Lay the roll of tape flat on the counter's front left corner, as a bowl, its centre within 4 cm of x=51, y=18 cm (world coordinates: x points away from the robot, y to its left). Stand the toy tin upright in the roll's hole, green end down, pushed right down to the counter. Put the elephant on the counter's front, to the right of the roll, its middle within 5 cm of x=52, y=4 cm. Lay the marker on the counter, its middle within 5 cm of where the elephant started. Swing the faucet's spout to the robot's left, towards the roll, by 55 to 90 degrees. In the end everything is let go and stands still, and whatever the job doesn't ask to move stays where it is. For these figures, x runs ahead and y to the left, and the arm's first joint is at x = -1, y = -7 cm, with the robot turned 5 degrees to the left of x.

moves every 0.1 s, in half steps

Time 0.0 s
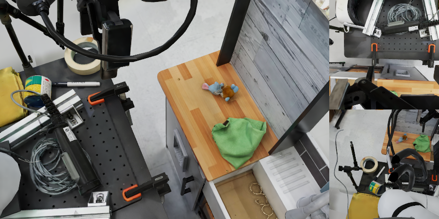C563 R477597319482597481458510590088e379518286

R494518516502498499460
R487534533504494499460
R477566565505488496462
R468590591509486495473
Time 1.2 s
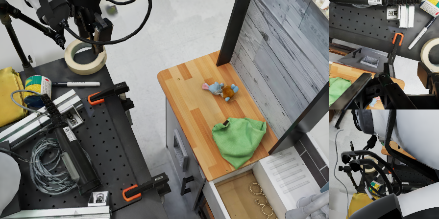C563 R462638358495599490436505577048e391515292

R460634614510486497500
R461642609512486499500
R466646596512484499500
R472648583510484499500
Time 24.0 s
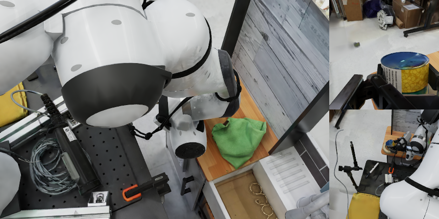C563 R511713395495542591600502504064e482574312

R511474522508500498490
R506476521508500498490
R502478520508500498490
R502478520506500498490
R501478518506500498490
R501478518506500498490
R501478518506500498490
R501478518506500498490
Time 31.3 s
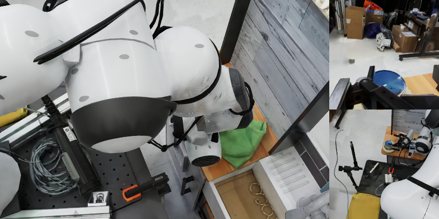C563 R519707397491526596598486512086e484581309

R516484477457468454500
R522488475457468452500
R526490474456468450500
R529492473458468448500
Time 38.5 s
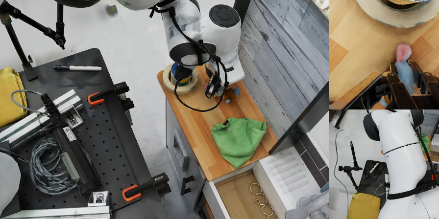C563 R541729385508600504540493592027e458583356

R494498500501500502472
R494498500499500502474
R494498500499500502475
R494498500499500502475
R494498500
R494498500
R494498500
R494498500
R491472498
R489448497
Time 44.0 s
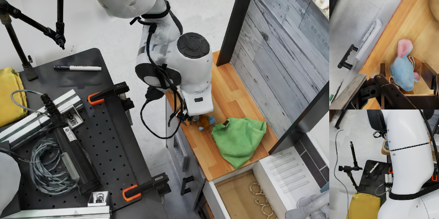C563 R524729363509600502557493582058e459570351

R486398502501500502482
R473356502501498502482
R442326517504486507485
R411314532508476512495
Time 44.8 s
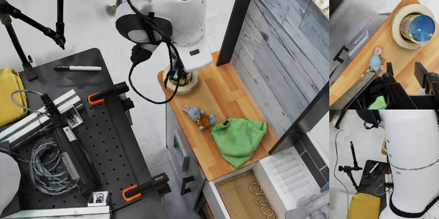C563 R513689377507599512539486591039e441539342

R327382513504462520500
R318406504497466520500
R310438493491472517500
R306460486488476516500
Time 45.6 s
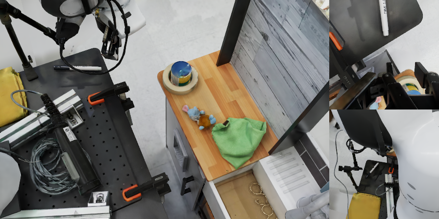C563 R465676383491599508511493599039e421522327

R339508476487482514500
R361524472489484512500
R397536470488488510500
R429542471490492509500
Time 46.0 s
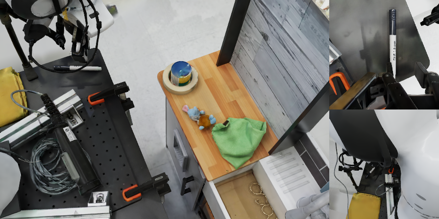C563 R446679382486599503502498600039e417521326

R460532478493496504500
R480524481
R491514484
R494508487
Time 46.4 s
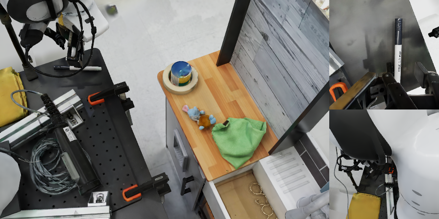C563 R443682380485599501500499600039e417522329

R493504490
R493502490
R493504490
R493504490
R493504490
R493504490
R493504490
R493502490
R493502492
R494500493
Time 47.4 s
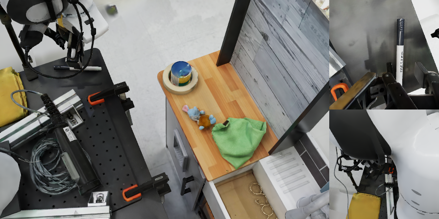C563 R443683380485599500500500600039e417522329

R494500495
R494500495
R495500497
R495500497
R495500497
R495500497
R495500497
R497500497
hold
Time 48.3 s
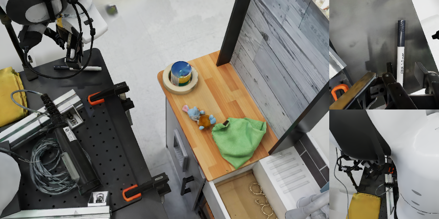C563 R442683379484599500500500600039e417522329

hold
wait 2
R500510500500502500491
R500522500500502500491
R501534502500502500493
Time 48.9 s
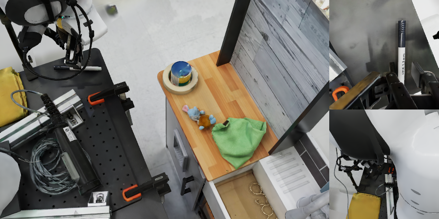C563 R442684379484599500502500600030e417522330

R501542504
R502544506
R507542508
R510532512
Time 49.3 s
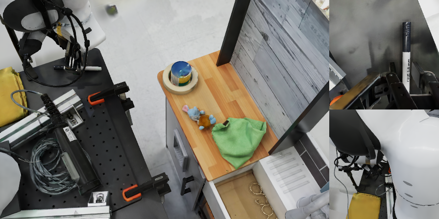C563 R441689378485599499503501600030e418525335

R510520512
R510510514
R508504512
R506502513
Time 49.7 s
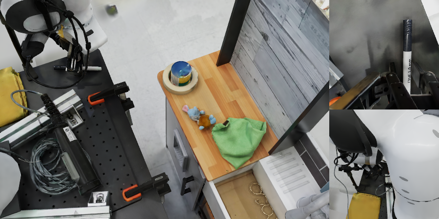C563 R441691378485599499503501600030e419526337

R505502511
R505502511
R505502511
R507502508
R504502505
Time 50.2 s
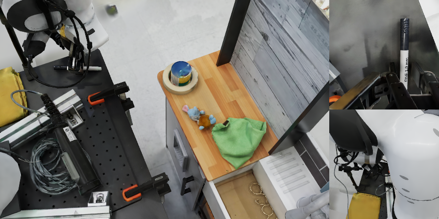C563 R442691379484599500502500600030e419527337

R503502503
R500502500
hold
hold
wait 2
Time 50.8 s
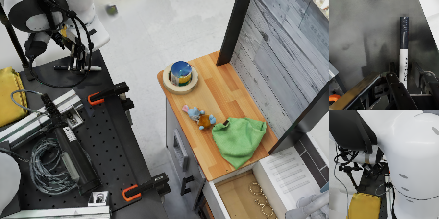C563 R442691379484599500501500600030e420527338

R498500501500500500469
R498500501500500500469
R498500501500500500472
R500500500500500500482
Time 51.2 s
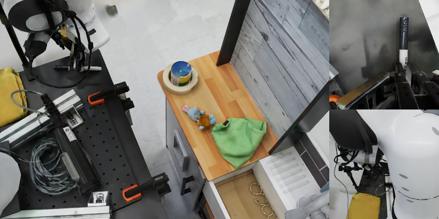C563 R442691380484599500501500600011e420527337

R500500500500500500489
R500500500500500500489
R500500500500500500489
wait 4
R504474501
R509446502
R526422503
R537404499501504502490
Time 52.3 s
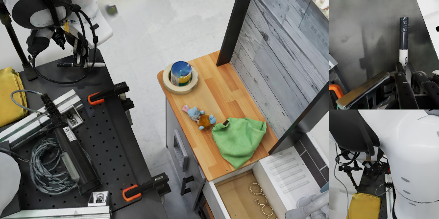C563 R446687381486599501500499600011e419525335

R566418497501512502490
R592442494501518504490
R624470491499522502490
R652492491499522502490
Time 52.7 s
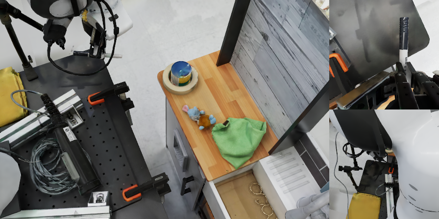C563 R461679382487599506510496599011e422523328

R671510492499522502490
R677522494497522503490
R677540498497524503490
R674550503499524504490
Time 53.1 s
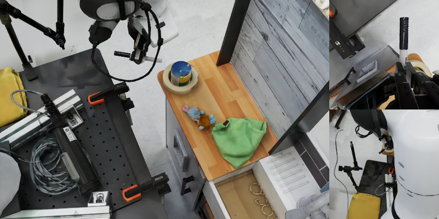C563 R488680380489599509523494597011e432528333

R669566507503536503490
R667576507505546503490
R660590507507552502490
R657600508507554502490
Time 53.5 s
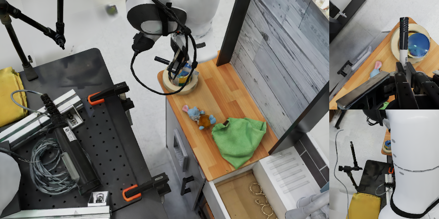C563 R513690379493599514544490589011e445540339

R655606511509556502490
R658608512508560500490
R644608514508556498490
R630606516508552498490
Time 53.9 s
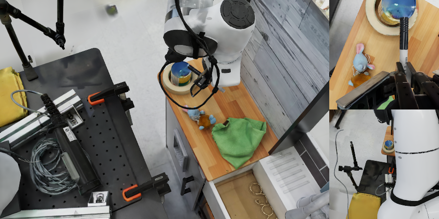C563 R534705378498598520567487573011e459557343

R597606519506536498490
R573606522503520497490
R552594522501512498490
R540582522501508498490
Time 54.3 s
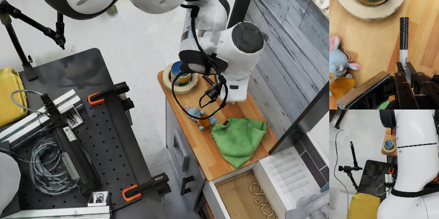C563 R543720379500598521574485566011e467572344

R531558520
R524538518
R520522513
R516514512
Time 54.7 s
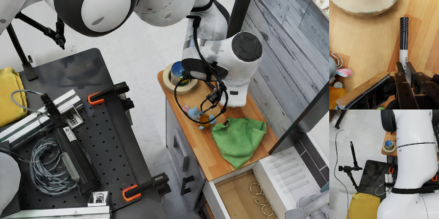C563 R545727380501598522574485565011e469580344

R513506509
R510500507
R510498507
R509496508
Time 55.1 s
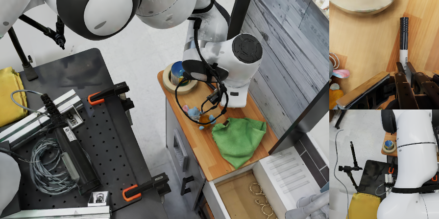C563 R545729380501598522574485565011e469581344

R508494506
R506494507
R506494505
R506494505
R506494505
R506494505
R506494505
R506496505
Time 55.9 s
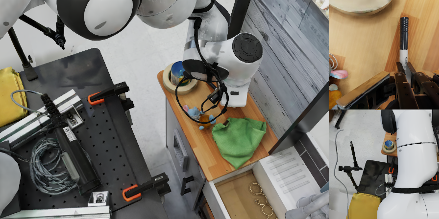C563 R546728381501597522575484564011e469581344

R503496503
hold
hold
hold
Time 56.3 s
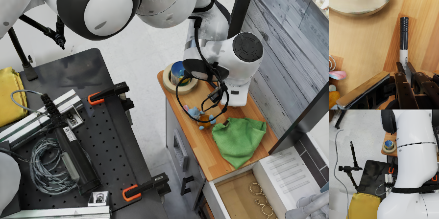C563 R546728381502597523576484564011e469581344

R500500500498498501525
R500500500498498501525
R499500498498498501525
R499500498498498501516
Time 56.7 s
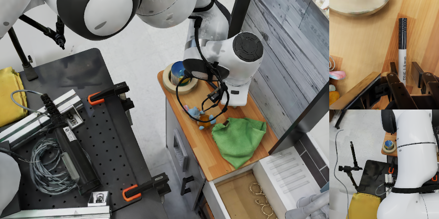C563 R546728381502597523576484563033e469581344

R499500498498498501506
hold
hold
hold
hold
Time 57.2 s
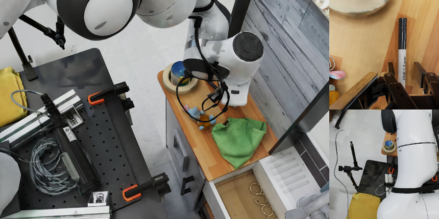C563 R546728381502597522575484564036e469581344

hold
hold
hold
R493476496
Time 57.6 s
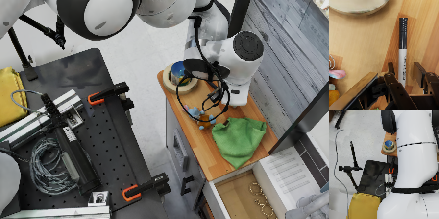C563 R546728381502598522575484564036e469581344

R486454496
R478414483498500501518
R468380470498498501518
R470362434494486495516
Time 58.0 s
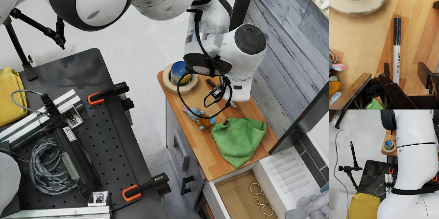C563 R547720380503598522574483565051e468574343

R472356404491472492506
R477364371490460488500
R482374353490454486500
R486382346489452484500
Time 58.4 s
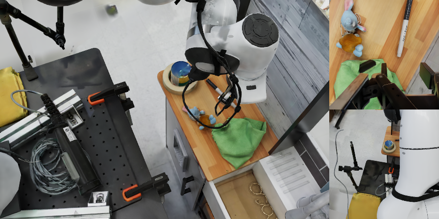C563 R550702364507598517561482577054e464558337

R490386345489452484500
R495390347489452483500
R500394352489450483500
R509404354490450480500
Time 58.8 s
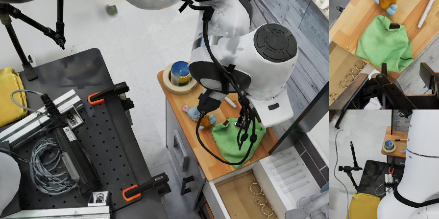C563 R554688341512599513540484590054e462546326

R517414353490448480500
R529428350490448480500
R537438349488446481500
R549452354487446479500
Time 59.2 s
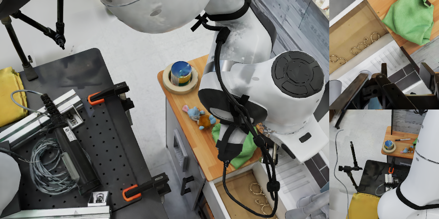C563 R561678317518598510516487598054e462540315

R559460360489446478500
R566470370490450480500
R572476377490454480500
R570494396491458482500
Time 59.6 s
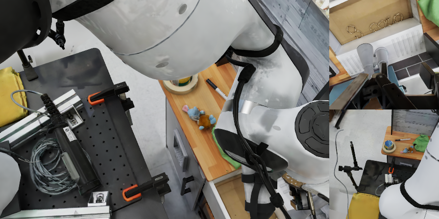C563 R570673295524596510492492599054e464540304

R564514414493460483500
R554532442494464485500
R544542460494470487500
R534532482495480491500
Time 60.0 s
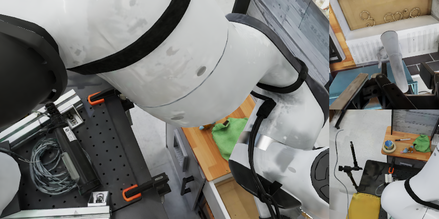C563 R576676285528596511477496597054e468544296

R524520497498488492500
R520506505498492492500
R514498506500494494500
R511496501500494494500
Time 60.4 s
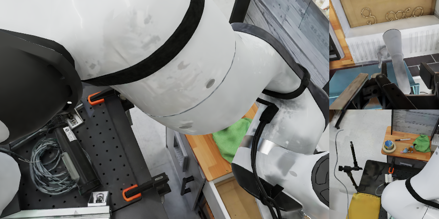C563 R577678285528595511474497597054e470546296

R508496500500496494500
R508498498499496496500
R506498498499496496500
R506498500499496496500
R506498498
R506498498
R506498498
R506498498
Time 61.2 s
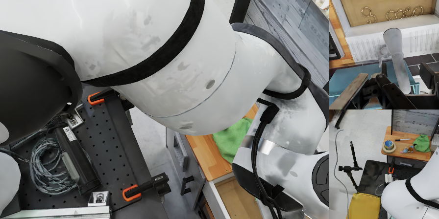C563 R578678285529595511474497597054e470546295

R506498498
R506500498
R504500499
hold
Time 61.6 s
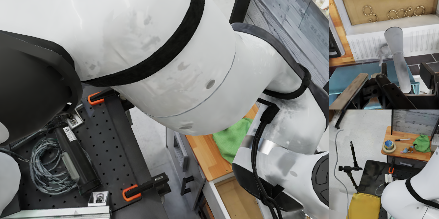C563 R578678284529595511473498596054e470546295

hold
hold
R507524502
R511548503
R515568508504502499488
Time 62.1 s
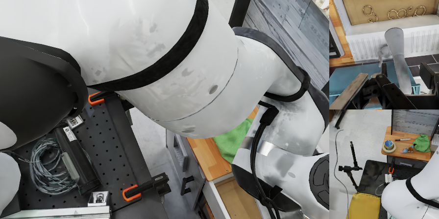C563 R578680285529595511472498596053e471548295

R515578510504504499488
R507558531508514500490
R498534551513524500500
R496510572521538500500
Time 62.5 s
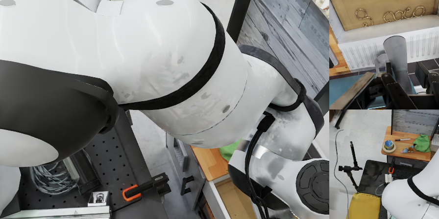C563 R578690288530595513478494597042e475554295

R496496585526548503500
R499492588529554506500
R503492587529556508500
R510492576526552509500
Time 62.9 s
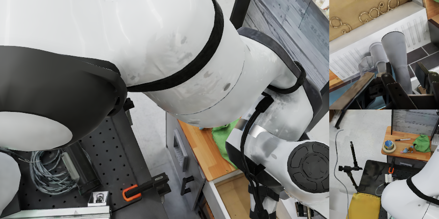C563 R579690301532593518503480598042e475554298

R518492568524548510500
R520494553519540509500
R518498541517532508500
R511502524512522507500
